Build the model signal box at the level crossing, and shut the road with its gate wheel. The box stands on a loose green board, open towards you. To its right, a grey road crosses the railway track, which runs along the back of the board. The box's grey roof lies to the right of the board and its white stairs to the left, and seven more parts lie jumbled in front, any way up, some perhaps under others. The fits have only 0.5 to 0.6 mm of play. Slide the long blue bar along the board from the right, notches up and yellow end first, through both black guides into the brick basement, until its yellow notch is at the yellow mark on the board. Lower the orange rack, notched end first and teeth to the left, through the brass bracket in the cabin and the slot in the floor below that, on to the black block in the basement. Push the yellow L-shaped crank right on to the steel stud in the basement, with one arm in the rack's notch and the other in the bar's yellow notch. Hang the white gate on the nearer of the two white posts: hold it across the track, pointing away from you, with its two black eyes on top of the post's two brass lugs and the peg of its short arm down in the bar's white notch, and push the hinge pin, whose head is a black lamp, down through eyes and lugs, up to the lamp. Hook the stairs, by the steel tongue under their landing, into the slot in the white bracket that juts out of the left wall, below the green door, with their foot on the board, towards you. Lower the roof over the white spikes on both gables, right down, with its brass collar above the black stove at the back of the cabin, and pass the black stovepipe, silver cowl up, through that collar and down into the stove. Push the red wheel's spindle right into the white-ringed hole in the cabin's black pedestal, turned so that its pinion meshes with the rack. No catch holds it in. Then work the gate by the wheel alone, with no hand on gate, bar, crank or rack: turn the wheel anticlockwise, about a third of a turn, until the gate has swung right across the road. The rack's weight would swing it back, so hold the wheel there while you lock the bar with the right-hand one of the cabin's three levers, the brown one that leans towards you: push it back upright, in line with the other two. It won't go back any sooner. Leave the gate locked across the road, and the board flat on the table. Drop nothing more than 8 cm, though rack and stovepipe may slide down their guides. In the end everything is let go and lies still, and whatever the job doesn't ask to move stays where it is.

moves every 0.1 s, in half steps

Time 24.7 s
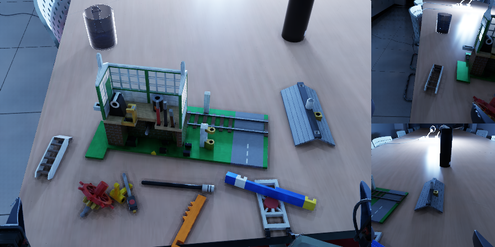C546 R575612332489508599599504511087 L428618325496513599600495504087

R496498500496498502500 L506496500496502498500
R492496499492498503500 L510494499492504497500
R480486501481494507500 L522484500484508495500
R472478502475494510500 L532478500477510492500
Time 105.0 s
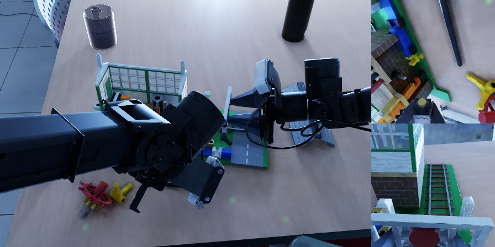C546 R521634391404524516517503598049 L486625354486577563458553426014

R481504515507492511490 L517478517520466471490
R469486506508492507490 L517478517520466471490
R468488502506494506490 L519476515520468471490
R476492500504496504490 L519478515520468469490
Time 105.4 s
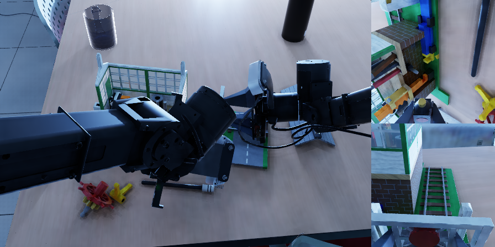C546 R516635393403520514515501599049 L489621356487572568482566427014

R482492501 L519476515520468469490
R490488501 L517476515520468467490
R496490502 L519476515520470467490
R498490502 L519480519520470467490
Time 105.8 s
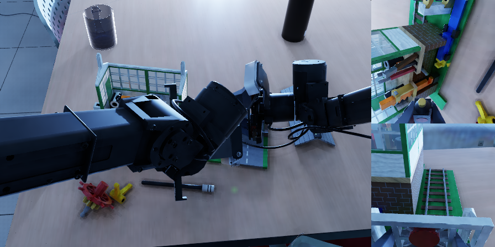C546 R515635393403520514514501599049 L493617358487566574509575434014

R498490502 L518480521520470467490
R498492500 L516484523521470465490
R498492500 L516484525521470465490
R498492500 L516484525521472463490
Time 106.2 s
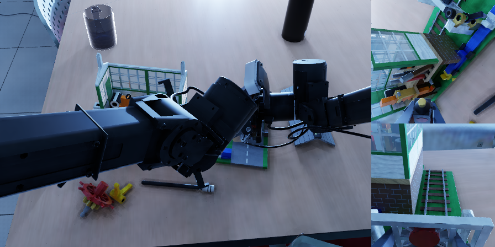C546 R515635393403520514514500599049 L496615361486561578534577446014

R498494500 L516484525521472463490
R498496498 L518484525521472463490
L518484523521472463490
L516484523519474463490
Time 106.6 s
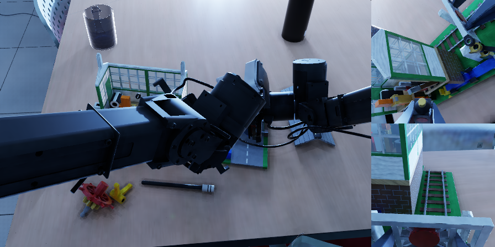C546 R515634393403520514514500599049 L499613365486555582558572461014

L514482523519474463490
L514482523521474463490
L515484521521474461490
L515484519521476461490
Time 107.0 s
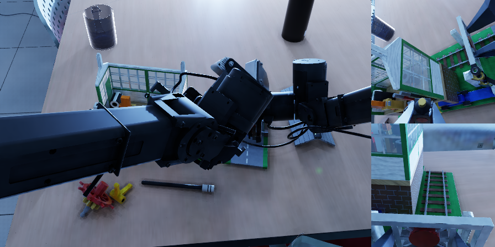C546 R515634393403519514514500599049 L502610368486550586577560478014

L513482519519476461490
L513482519519476461490
L513484519519476461490
L509488513514484473490
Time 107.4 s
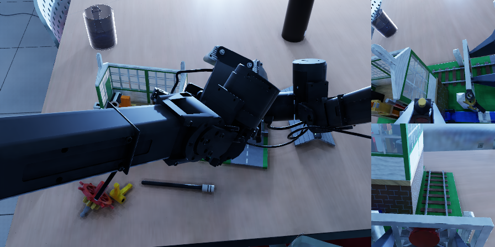C546 R515634393403519514514500599049 L504608371485545588590543494014

L507488513514486477490
L507488513514484475490
L507488513514484475490
L507488511514484473490
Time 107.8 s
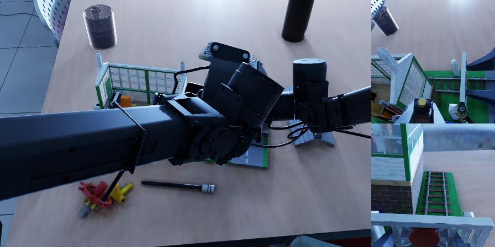C546 R515634393403519514514500599049 L505607372484542589595531503014

L509488513516484469490
L507490513516486473490
L503492508511490483490
L502494504507494492490
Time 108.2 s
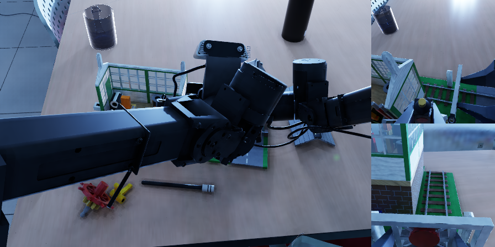C546 R515634393403519514514500599049 L507605374483538591598518511014

hold
hold
hold
hold
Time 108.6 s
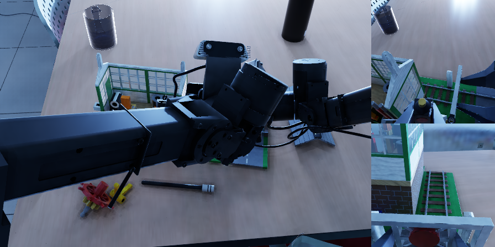C546 R515634393403519514514500599049 L507605374483538591598517511014

hold
hold
hold
L504498506505494486490
